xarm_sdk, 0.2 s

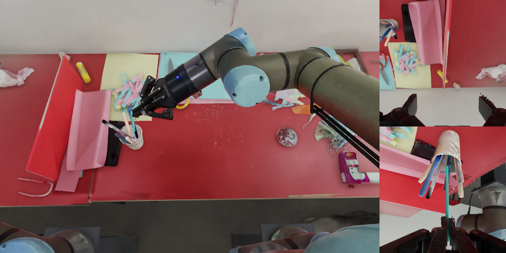R 349 106 219, -32 83 -45, -91 -41 -11, 5. L 372 380 406, 45 1 -89, 1 100 1, 87. Camera 70 -22 754, 41 -1 -91, -2 -100 1
right.set_servo_cartesian([348.5, 106.2, 219.2, -166.2, 62.4, -53.4])
right.set_gripper_position(48)
left.set_servo_cartesian([372.0, 379.6, 406.3, 179.1, 26.7, 178.9])
left.set_gripper_position(847)

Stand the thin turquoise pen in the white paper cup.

right.set_servo_cartesian([348.7, 106.2, 201.9, -166.5, 62.5, -53.6])
right.set_gripper_position(2)
left.set_gripper_position(848)
